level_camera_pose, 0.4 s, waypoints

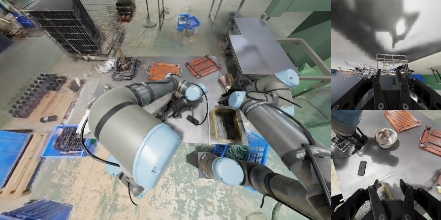R 372 586 340, -38 89 24, 55 1 83, 66. L -10 666 265, -70 65 -29, 43 6 -90, 52. Camera 753, -4 91 41, 100 4 0
R593647335462589524555501583066 L498667316430565471543506410052

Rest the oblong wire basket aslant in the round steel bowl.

L491676312424558471543513411057
